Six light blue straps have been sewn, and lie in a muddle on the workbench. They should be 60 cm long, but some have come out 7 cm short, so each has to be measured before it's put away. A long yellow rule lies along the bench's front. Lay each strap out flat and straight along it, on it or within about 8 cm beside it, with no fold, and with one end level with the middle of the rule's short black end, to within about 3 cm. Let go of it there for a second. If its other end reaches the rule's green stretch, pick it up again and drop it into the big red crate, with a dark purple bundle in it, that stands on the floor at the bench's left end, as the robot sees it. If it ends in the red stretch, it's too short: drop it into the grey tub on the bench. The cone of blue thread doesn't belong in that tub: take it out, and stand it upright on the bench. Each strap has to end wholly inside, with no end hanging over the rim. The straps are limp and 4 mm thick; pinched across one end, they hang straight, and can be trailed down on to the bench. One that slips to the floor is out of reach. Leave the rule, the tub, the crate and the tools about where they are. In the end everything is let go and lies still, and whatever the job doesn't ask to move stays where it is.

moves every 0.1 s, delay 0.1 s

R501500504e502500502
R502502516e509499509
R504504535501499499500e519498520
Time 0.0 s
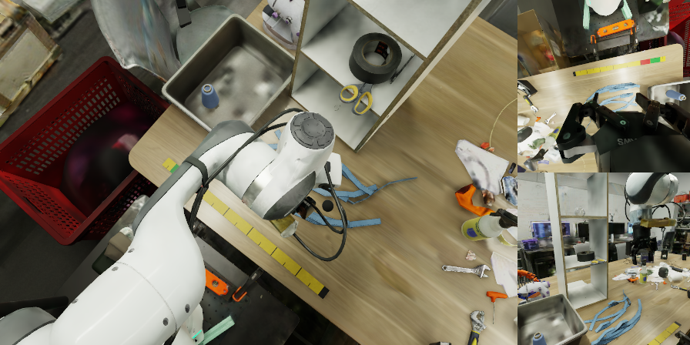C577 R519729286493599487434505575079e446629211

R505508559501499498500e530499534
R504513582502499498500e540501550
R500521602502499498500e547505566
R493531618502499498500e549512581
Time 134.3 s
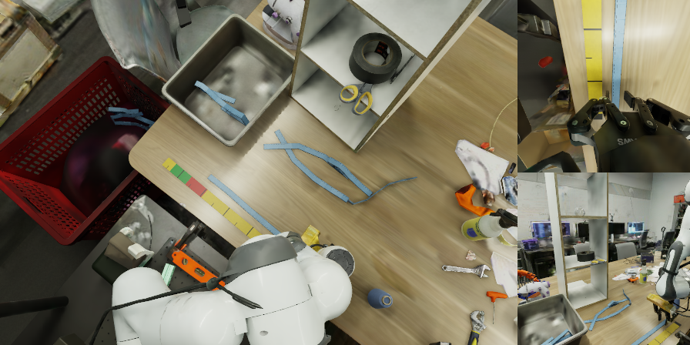C577 R547824254496600500564503577035e509658235

R435473554500501496500
R436475553500501495500
R444478546501502495500
R453480540501502495500
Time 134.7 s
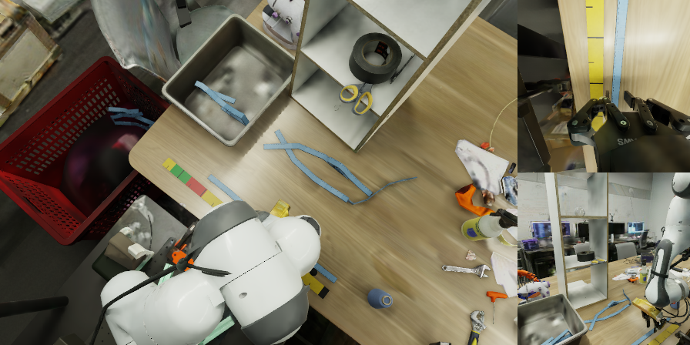C577 R524822272495600499563504578035e499654248

R470490527501502495500
R484500518501502495500
R497507509502502494500
R505512504502502495500
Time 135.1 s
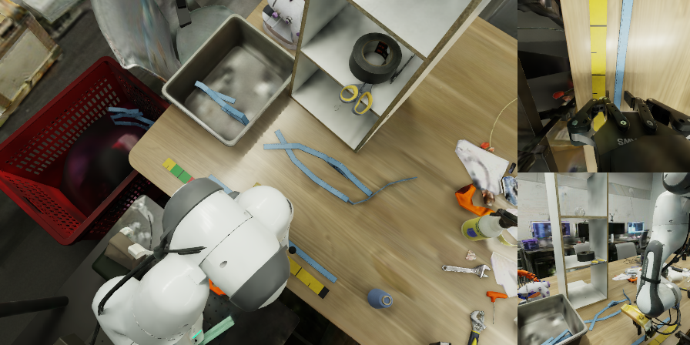C577 R512822281495600498563505578035e493654256

R510513501502502495500
R513512501502502495500
R515508503502502495500
R516505504502502495500
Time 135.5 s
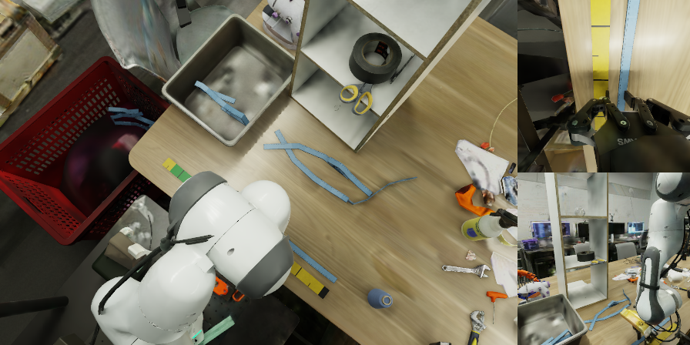C577 R511827280496600498563504577035e494658259

R515503504502502495500
R515503504502502495500
R515503504501502495500
R515503504501501495500
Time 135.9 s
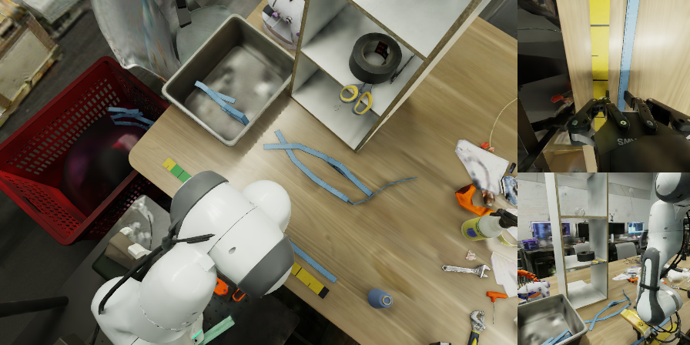C577 R511827280496600499564504577035e494658260

R515503504501501496500
R515503504501501496500
R515503504501501496500
R515503504501501496500
R515503504501501496500
R515503504501501496500
R515503504501501496500
R515503504501501496500
R515503504501501496500
R512496503501501496500
R510489502501501496500
R511487502501501496500
R512486503501501496500
R514489503501501496500
R515493504501501496500
R515496504501501496500
R515499503501501496500
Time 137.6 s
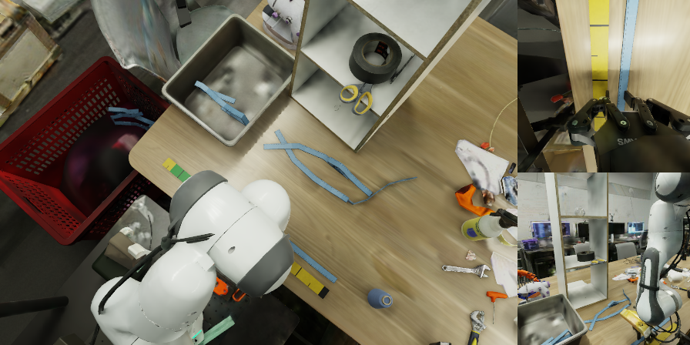C577 R511827280496600499564504577035e494658260

R514501503501501496500
R514503502501501496500
R514503502501501496500
R514503502501501496500
R514503502501501496500
R514503502501501496500
R514503502501501496500
R514503502501501496500
R514503502501501496500
R514503502501501496500
R514503502501501496500
R514503502501501496500
R514503502501501496500
R514503502501501496500
R514503502501501496500
R514496503501501496500
R514489503501501496500
R519486504502502495500
R523483505502502493500
R524482505502502493500
R524482505502502492500
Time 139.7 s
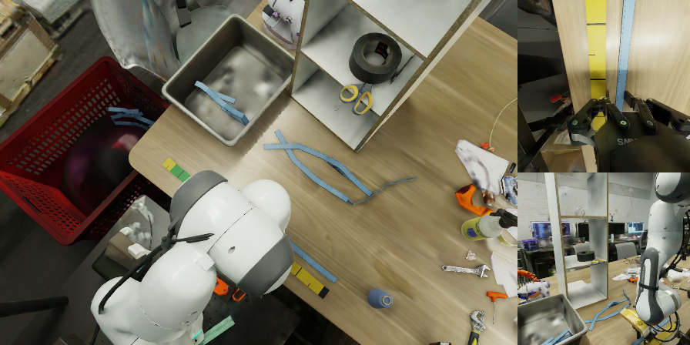C577 R513827280497600499565503576035e494658260

R520483505502501493500
R517484505502501494500
R514485504502501495500
R514485504502501495500
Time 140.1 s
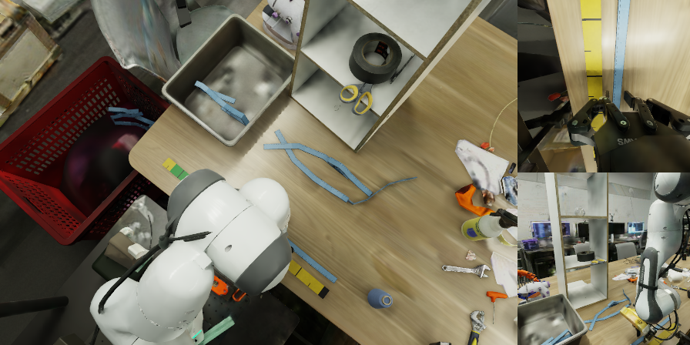C577 R515826281499600499565502576035e493658261

R514485504502501495500
R514485504502501495500
R511486503502500496500
R506490501501499497500
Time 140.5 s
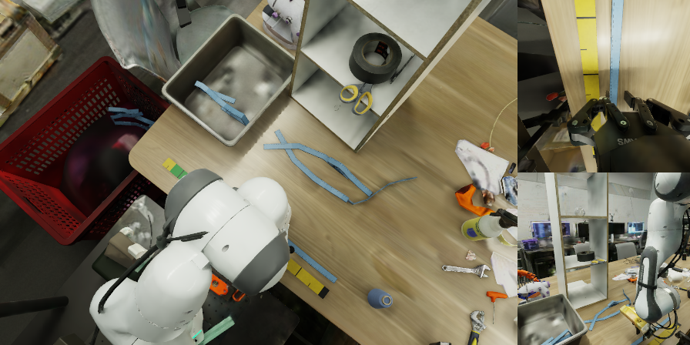C577 R518823282502600500566498575035e492656260

R502494498
R499498496
R498500497
R498501498
